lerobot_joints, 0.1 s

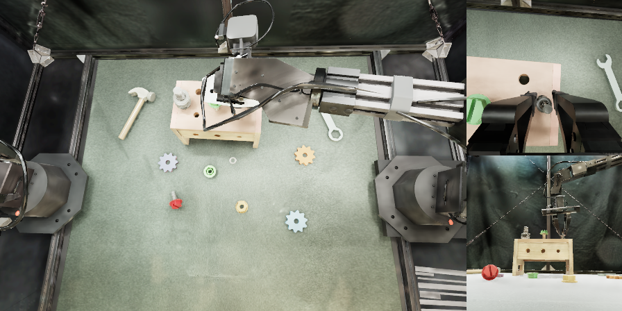R joints -14 19 -9 -27 82 81, 199 -55 167, 41 -11 -90, 1 -99 12, 17. L joints -7 -50 34 3 96 -5, 0 335 260, -1 -20 -98, 100 -1 -1, 49. Camera -58 -45 645, 25 5 -97, 2 -100 -5
{"right_j1.pos": -14.3, "right_j2.pos": 18.8, "right_j3.pos": -8.6, "right_j4.pos": -27.0, "right_j5.pos": 81.6, "right_j6.pos": 81.1, "right_grip.pos": 29, "left_j1.pos": -7.4, "left_j2.pos": -49.7, "left_j3.pos": 33.7, "left_j4.pos": 3.4, "left_j5.pos": 96.0, "left_j6.pos": -4.7, "left_grip.pos": 84}

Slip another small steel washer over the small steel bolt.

{"right_j1.pos": -14.3, "right_j2.pos": 18.8, "right_j3.pos": -9.0, "right_j4.pos": -27.4, "right_j5.pos": 81.8, "right_j6.pos": 80.8, "right_grip.pos": 18, "left_j1.pos": -7.4, "left_j2.pos": -49.7, "left_j3.pos": 33.7, "left_j4.pos": 3.4, "left_j5.pos": 96.0, "left_j6.pos": -4.7, "left_grip.pos": 85}
